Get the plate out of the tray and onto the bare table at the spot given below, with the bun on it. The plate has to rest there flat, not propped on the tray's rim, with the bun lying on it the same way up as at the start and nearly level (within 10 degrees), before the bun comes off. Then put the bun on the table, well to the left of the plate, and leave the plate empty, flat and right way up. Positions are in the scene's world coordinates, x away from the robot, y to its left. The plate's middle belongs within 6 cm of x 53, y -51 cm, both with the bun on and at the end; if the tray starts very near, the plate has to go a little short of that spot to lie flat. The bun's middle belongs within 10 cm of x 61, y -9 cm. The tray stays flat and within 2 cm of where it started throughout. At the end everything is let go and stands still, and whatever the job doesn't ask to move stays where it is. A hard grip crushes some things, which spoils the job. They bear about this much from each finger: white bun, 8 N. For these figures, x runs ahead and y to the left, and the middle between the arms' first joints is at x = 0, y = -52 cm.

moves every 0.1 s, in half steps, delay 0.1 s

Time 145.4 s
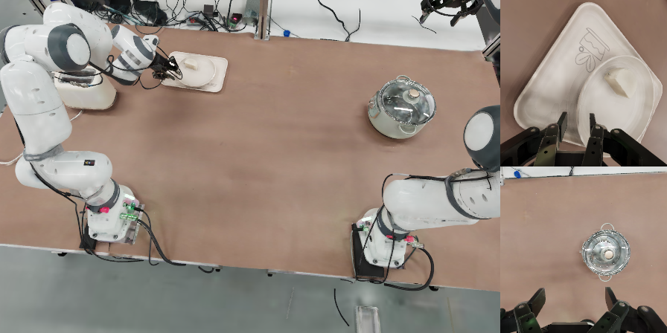C567 R642645431500600505600500491086e631602312 L416766484543588519579453539032e373631389

L512520504
L512522504
L514522504
L512520504
L510514504
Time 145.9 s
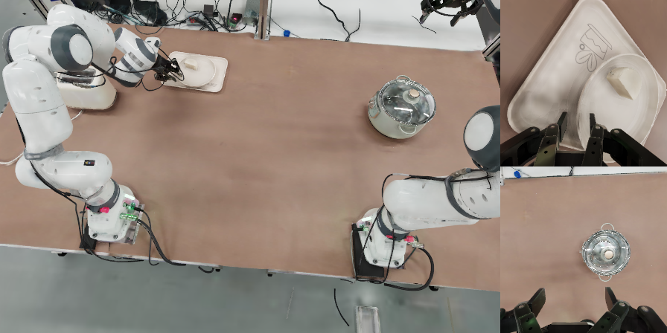C567 R642645431500600505600500491086e631602312 L417769485543588519579453539032e373632390

L506508504
L506504504
L504502502
L504502502
hold
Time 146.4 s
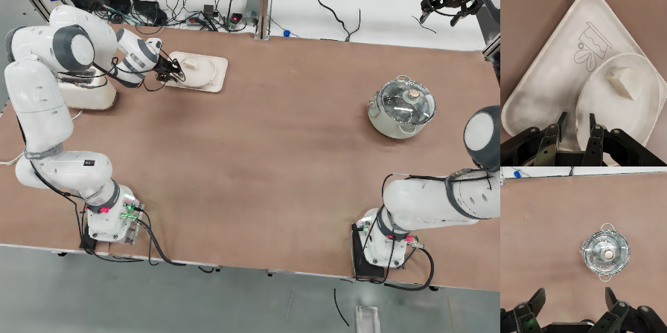C567 R642645431500600505600500491086e631602312 L418770485543588520579453539032e374633391

hold
L496502500
L496502500
hold
hold
